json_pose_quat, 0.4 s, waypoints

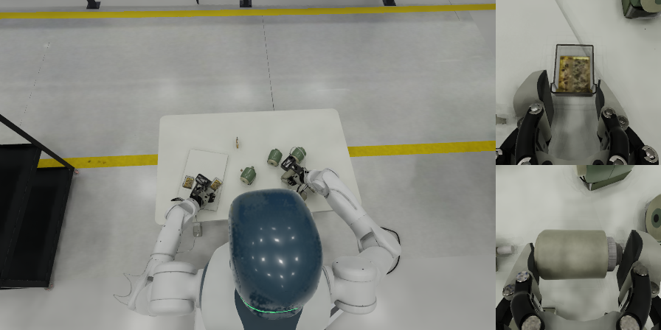R 496 -175 56, 44 46 -77, 72 -69 0, 86. L 443 196 33, 70 -50 -51, -59 -81 0, 48. Camera -5 60 1298, 41 -3 -91, -3 -100 2
{"right": {"position": [0.496, -0.175, 0.056], "rotation": [0.132, -0.864, -0.370, -0.313], "gripper": 0.086}, "left": {"position": [0.443, 0.196, 0.033], "rotation": [0.151, 0.826, -0.268, 0.473], "gripper": 0.048}}

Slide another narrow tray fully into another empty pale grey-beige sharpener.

{"right": {"position": [0.495, -0.175, 0.066], "rotation": [0.134, -0.865, -0.370, -0.313], "gripper": 0.045}, "left": {"position": [0.443, 0.193, 0.044], "rotation": [0.157, 0.824, -0.269, 0.473], "gripper": 0.028}}
